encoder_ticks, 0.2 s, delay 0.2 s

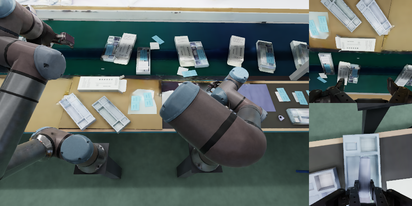R joints 45 -110 148 -128 -90 -36, 279 -396 64, 0 0 -100, 15 99 0, 26. L joints 73 -127 111 -103 -81 -16, 375 367 436, 50 0 -86, -2 100 -1, 88. Camera -175 -5 930, 49 -3 -87, -1 -100 2
2561,800,3737,587,1022,1640,26,2874,606,3316,873,1123,1864,88

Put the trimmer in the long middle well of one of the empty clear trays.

2603,800,3751,572,1022,1639,0,2874,606,3316,873,1123,1864,88
